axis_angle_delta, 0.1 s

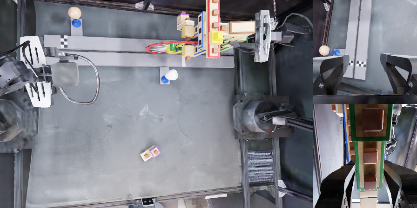R 243 -208 280, -1 98 -21, -99 -3 -10, 31. L 131 270 248, 30 -50 -81, -95 -12 -28, 50. Camera -4 197 870, 7 -27 -96, -2 -96 27

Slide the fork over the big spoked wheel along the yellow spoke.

right position: -0.3 0.0 -0.8; rotation: -0.66 0.74 0.14 0.9; gripper: 0.0
left position: 0.0 0.0 0.0; rotation: 0.03 -0.33 -0.94 0.1; gripper: 5.0
